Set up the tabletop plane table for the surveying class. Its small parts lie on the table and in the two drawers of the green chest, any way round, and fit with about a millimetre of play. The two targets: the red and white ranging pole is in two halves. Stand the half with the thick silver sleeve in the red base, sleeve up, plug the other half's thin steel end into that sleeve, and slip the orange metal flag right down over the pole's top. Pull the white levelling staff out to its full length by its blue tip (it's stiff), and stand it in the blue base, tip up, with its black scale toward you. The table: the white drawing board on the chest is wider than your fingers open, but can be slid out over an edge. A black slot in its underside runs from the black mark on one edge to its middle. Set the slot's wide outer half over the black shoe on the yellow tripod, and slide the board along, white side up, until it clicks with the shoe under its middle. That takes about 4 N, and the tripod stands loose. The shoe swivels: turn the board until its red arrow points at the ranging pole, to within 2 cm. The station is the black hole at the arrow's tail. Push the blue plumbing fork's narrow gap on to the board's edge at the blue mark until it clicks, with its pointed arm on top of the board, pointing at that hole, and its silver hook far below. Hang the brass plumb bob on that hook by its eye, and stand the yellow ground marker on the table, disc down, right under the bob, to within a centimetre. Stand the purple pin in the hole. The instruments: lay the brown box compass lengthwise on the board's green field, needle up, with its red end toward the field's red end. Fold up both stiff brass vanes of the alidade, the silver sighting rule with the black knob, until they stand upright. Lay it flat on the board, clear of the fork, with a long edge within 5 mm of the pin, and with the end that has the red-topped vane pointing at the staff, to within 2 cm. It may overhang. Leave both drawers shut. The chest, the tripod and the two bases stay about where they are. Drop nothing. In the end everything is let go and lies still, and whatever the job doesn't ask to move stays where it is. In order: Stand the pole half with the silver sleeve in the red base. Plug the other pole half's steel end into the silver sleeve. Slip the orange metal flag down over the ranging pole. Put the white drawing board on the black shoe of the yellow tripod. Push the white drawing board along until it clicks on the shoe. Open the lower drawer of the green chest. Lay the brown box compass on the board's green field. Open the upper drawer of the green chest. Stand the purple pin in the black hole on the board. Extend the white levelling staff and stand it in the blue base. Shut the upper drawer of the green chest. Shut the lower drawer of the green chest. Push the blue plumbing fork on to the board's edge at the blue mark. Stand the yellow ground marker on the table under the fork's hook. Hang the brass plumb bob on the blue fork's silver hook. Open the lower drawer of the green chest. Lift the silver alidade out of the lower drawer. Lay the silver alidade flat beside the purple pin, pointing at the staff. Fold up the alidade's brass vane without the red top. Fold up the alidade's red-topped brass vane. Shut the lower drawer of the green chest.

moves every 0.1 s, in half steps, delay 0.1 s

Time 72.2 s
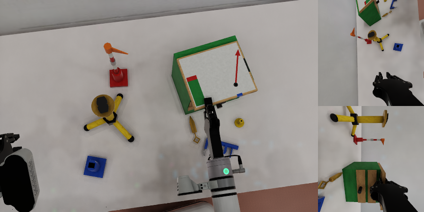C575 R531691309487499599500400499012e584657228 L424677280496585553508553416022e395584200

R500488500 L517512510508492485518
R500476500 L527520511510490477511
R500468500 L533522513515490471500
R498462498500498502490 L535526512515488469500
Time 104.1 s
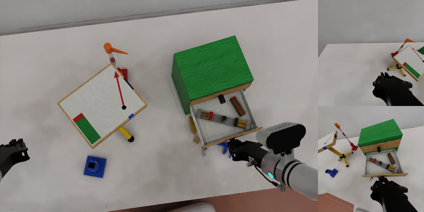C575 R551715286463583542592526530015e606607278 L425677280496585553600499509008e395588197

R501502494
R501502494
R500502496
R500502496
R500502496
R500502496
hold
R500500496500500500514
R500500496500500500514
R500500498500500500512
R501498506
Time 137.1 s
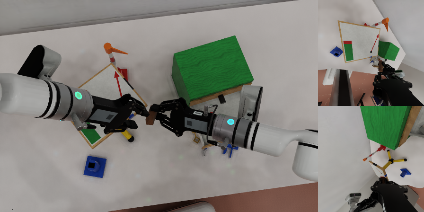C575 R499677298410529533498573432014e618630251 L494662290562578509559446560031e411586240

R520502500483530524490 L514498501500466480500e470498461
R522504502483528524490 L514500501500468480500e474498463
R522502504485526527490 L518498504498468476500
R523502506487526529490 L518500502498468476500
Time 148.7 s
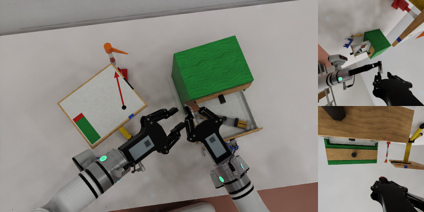C575 R519676302447479582416502446014e594654217 L514667292575521562451454574031e419641198

hold
L498498502e504502496
Le507506493
hold
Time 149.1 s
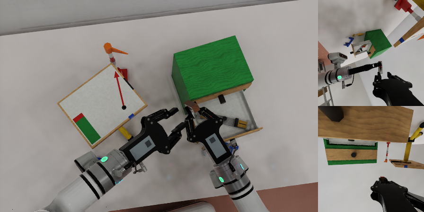C575 R519676302447478582416502446014e594654218 L514667292575521563451455574031e419641197

hold
hold
hold
L488498495500508504500
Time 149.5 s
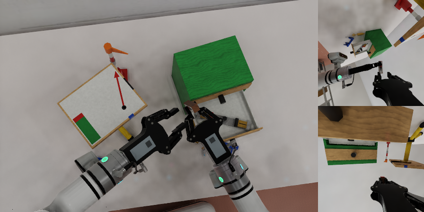C575 R518676302447478582416502446014e593654218 L514667292575521563451455574031e418640198

L479498488499514510500
L466500478498522516500
L461500472498530518500
R491500493501494494490 L455502473496532518500
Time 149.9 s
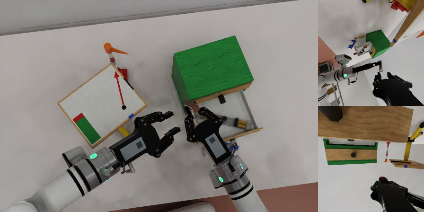C575 R518676302447478582416502446014e594654219 L508666288582528551466452581031e413635201

R480500484503486490490 L457504471496532518500
R469500473508478485490 L457500471496532518500
R461502468510474481490 L457500471496532518500e469446545
R459502466512472481490e534486544 L454498475498532516500
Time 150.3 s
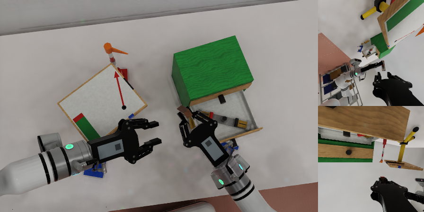C575 R512677297435481573424513436014e598653222 L500666282587539530492451587031e407626208

R461500466512470481490e533484550 L454498475499532514500
R463498468512470483490 L456498473497532514500
R461500466512472483490 L458496474497532512500
R459502466514472483490 L464494480499528510500
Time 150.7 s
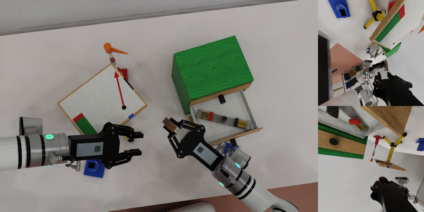C575 R504677290419485557442527423014e603650230 L491666276587548508517453586031e405618217

R461500468514472485490 L473496485499522508500
R476500479509482491490 L485496492500512504500
R482498482507484493490 L494500497
R480500480507484493490
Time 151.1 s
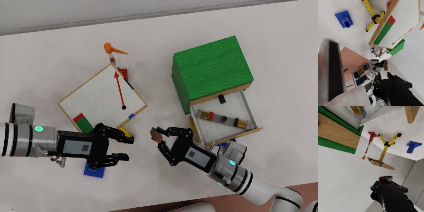C575 R498677284410487543456536418014e605648237 L487665275586551500527454584031e405615223

R480500484509486493490
R483500486507488493490
R489500491505492494490
R491500491502492496490
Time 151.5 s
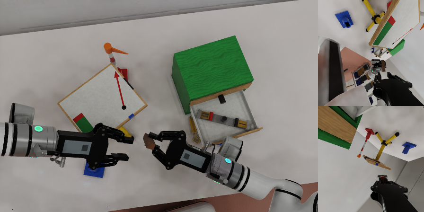C575 R495677282407490535464542417014e606646241 L487665275586551500527454584031e405615223

R489502489502492496490
R489500489504492496490
R489500489504490496490
R493500491504492496490
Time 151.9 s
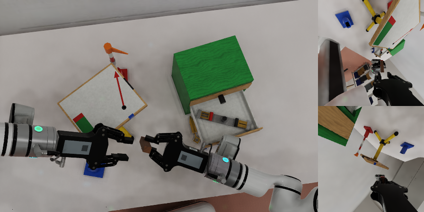C575 R492677280405491529470545416014e606646244 L487665275586551500528454584031e405615223

R496500498
hold
hold
hold
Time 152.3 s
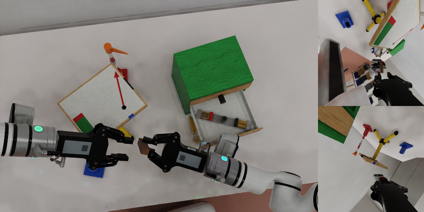C575 R492677279404492527472546416014e606645244 L487665275586551500528454584031e405616222

hold
R511500507496508504490 L508498503500492498500
R520500516491516507490 L515496508501484494500
R531500529487524511490 L523496514503474490500
R540500536487528513490 L528498521503468490500
R542500537486530515490 L534500524501466488500
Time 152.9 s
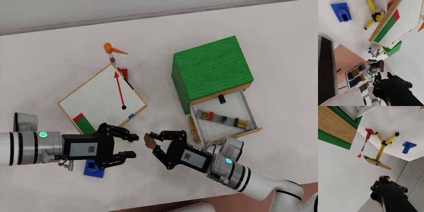C575 R498677284410488542457538418014e606647238 L492665277588546514511452587031e404619215

R542500537486530517490 L539502528503466486500
R542500537486530517490 L543504529503468486500
R542502537486530517490 L545502531502468484500e513530467
R543500535486530519490 L545502533504468484500
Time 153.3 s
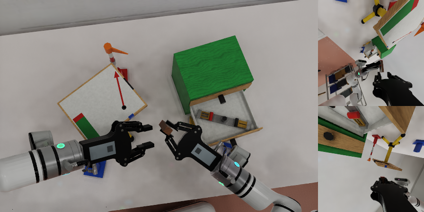C575 R506677292422483560437524426014e603650229 L501666283586537535486451586031e406625206

R539500532488528519490 L541502532504470484500
R526500521493518511490 L528500521503480488500
R520500518493514509490 L524498517503484490500
R524500521493516509490 L522500518503484490500
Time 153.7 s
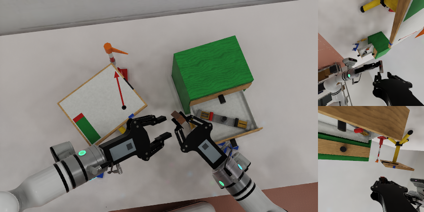C575 R512677296433481572426513435014e599653224 L507667288581530550468451581031e410632202

R522500518495514510490 L523498514501486490500
R519502514495512508490e488506501 L519498514501488492500e517518496
R513500511497510506490 L513496509503492494500
R509498509497506506490 L509498509503492494500
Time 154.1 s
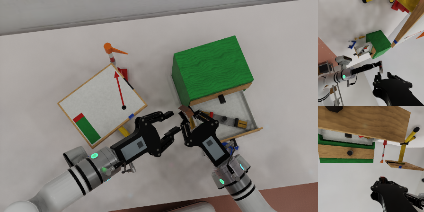C575 R516677299441480578420507441014e597653222 L512667290579525556459453578031e414636201

R511500509497508506490 L509500509501490494500
R515500512497508506490 L511502509500490496500e513512495
R513500509497508506490 L511498509503492494500
R513500509497508506490 L509496507503494494500
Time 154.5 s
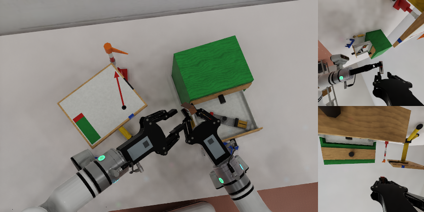C575 R518676301445479581417504444014e595654222 L514667292576522561454453575031e417639200

R506502505 L504500502e502502500
R504502502 Le493494507
R504500502 L495500506
R504500502 L498500504
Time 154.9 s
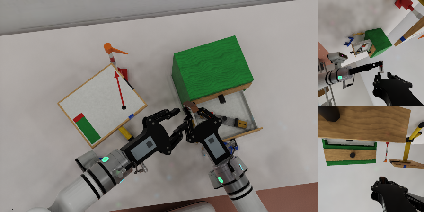C575 R518676302447479582416502446014e594654221 L515667292576520562452454575031e418640199

R504500502
hold
hold
hold
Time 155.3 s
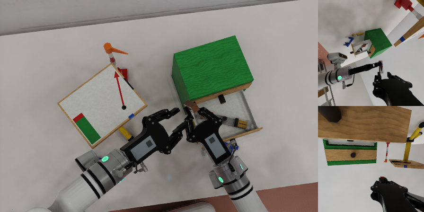C575 R518677302447479582416502446014e594654221 L515667292576520562451454574031e418640199

hold
L507502507
L517506512
L523506514
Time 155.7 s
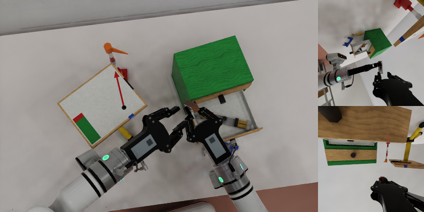C575 R518676302447479582416502446014e594654221 L516668294575521562451454574031e419640201

L523504514498500500500e503500532
L519504512e501498530
L515502510
L513504509
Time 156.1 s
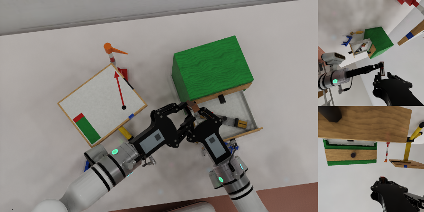C575 R518676302447479582416502446014e594654221 L519669296575521562451454574031e420641206

L513502507
L508502505
L510502505
L511504507
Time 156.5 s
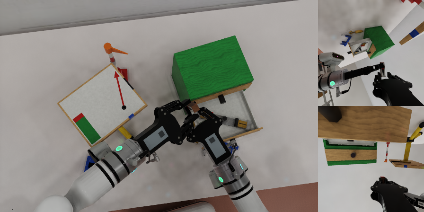C575 R518676302447479582416502446014e594654221 L521669298575521562451454574031e421641208

L508502503
L504502500
hold
hold
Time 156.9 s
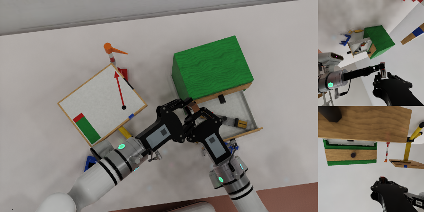C575 R518676302447479582416502446014e594654221 L522670298575521562451454574031e421641209

hold
L502500498500500500469
L500500498500500500469
L500500498500500500482
L500498500500500500486
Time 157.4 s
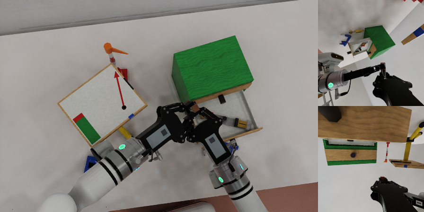C575 R518676302447479582416502446014e594654221 L522670298575521562451454574016e421641209

L500498500500500500486
L500498500500500500486
hold
hold
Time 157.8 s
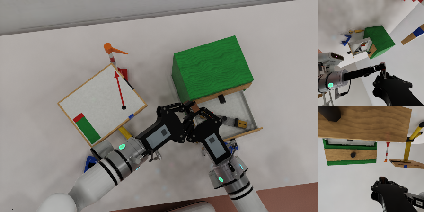C575 R518676302447478582416502446014e595654221 L522670298575521562451454574016e421641210

hold
hold
R500502500500500498514
R500502500500500498511
R500502500500500500509
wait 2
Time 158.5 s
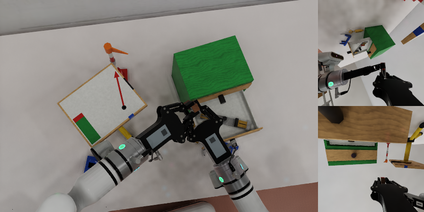C575 R519677302447479582416502446024e595654221 L522669298575521562451454574016e421641210

hold
R505500488
R512504479
R519512468
R524512464
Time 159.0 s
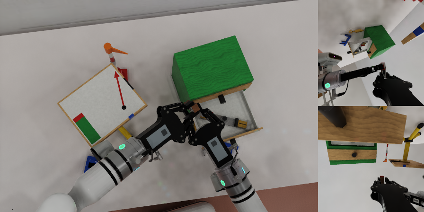C575 R521677298447478582416502446024e596653220 L522669298575521562451454574016e420640210

R527508477495496493500 L478498484499506506490
R529504491489494487500 L455494469499512510490
R532500505486494480500 L439494464498516516490
R529500515484492478500 L436496461498518518490
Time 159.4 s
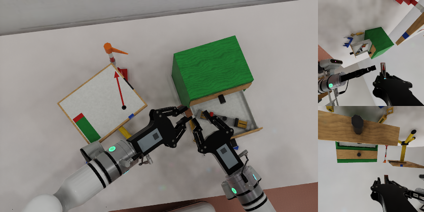C575 R525677296443487581418505443024e605648218 L515668293578526557459453578016e413634209

R528496519486492480500e571450515 L439494466500518518490
R528496519484490476500e570440519 L439498468502520520490
R528496521483488472500 L435498467502522524490
R525496515490492481500 L454500479500514518490e469438509
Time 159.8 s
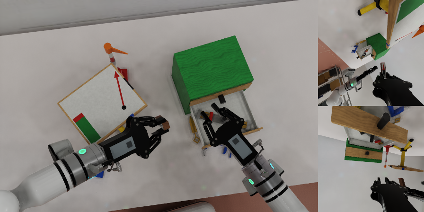C575 R530676301438506578423512437024e619638219 L502667287581537545478448582015e404622208

R525500511488490479500 L459502486504516521490e474436519
R528500517485488470500 L451500485505520527490
R536494522485488468500 L442502494507520533490
R535502516483486466500 L448504495509520533490
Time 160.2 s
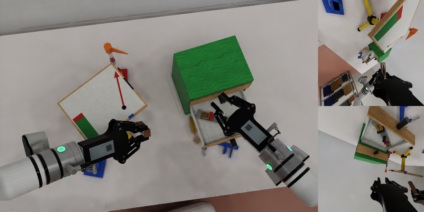C575 R536674305435524572431521431024e627626222 L493667284579550537498443582015e399608211

R537500514485486466500 L454506497508520535490
R533502507485488468500 L456508499508520535490
R532504505485490470500e534362634 L461506504510518535490
R548498525490490461500 L463510504508516535490
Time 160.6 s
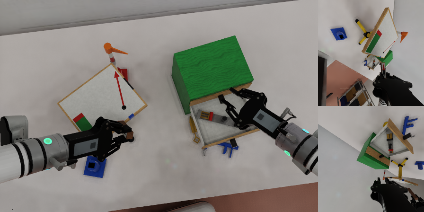C575 R542676307437546562443528422024e632609231 L484669283569566530522441578016e399595217

R547490529496488459500 L469506507508516535490
R540490522496488461500 L469504509508516537490
R540494520498492462500 L473504507508516537490
R538492520498492464500 L475504509506516537490
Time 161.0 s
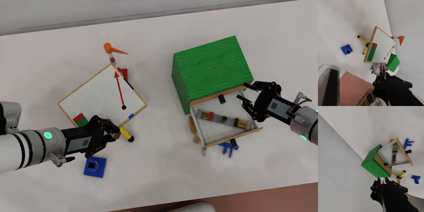C575 R552676310448565555459538417024e629585251 L478672284552581527544447573015e402582225

R536492518498494464500 L477506508506514537490e539434546
R536492518498496464500 L477506508506514537490e544442545
R533494513498498466500 L481500510506514537490
R531494513498500466500 L481504508502512538490
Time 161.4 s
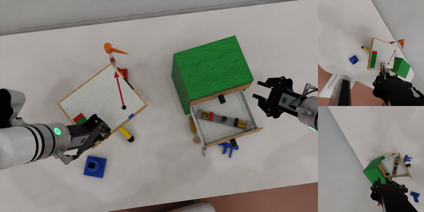C575 R561678311467579551473544414024e617568261 L472674286531591526561460568016e410572234

R521496510497500472500e383426558 L482510500500512540490
R508486517503496474500e374434551 L482510502500510538490e543506551
R490484517506492484500e415460529 L482510498496508538490e545518551
R477488512504490496500 L479516492494504538490
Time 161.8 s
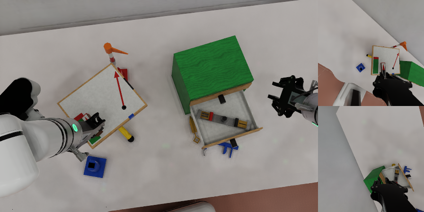C575 R566678312481585550479546414024e601558269 L467676286506597523573480566016e419569243

R494498501 L492508495496504522490
L494508495496504518490
Re477492506 L486510497498502522490e529526529
R504500500e473492507 L490510497498504522490e531534529
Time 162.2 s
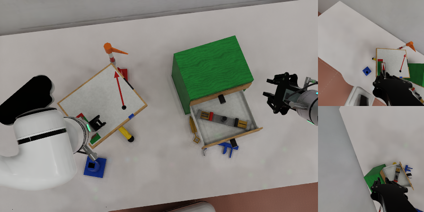C575 R566678312481585549477545414024e598557270 L464677285490597521576493565015e427571250

R492498503 L493518493497502512490
L496518496497500506490
R504500498 L498516498
Re469492507 L498512500
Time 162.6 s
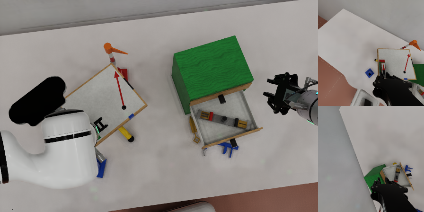C575 R565678312481585550479546414024e595556271 L463680285485597520576499565015e430575253

Re471492507 L498506500e496520504
R492498501 Le496518502
L496504498
R504502498
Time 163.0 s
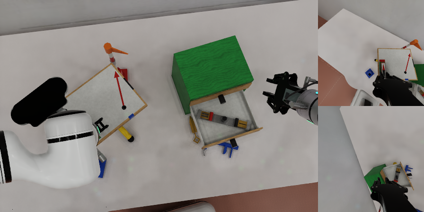C575 R565677313480584550480546414024e592556272 L463681285485597520576499565016e430577253

R504502498
hold
hold
hold
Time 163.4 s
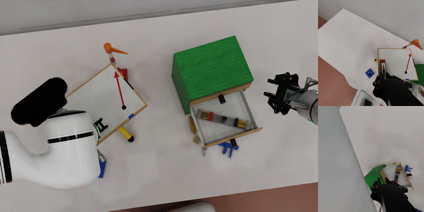C575 R565678312481585550479546414024e592555272 L463681285484597520576499565016e430578254

hold
hold
L502502500
L502506502502502502490
L502510502
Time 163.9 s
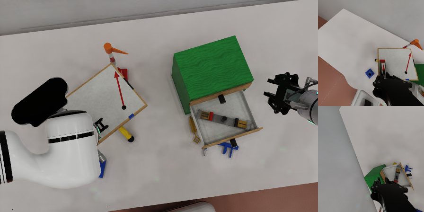C575 R565678312481585550479546414024e592555272 L463682285484597521576499564015e430578254

L504512500
L504508500e496520502
L502506500e492520499
L496506498
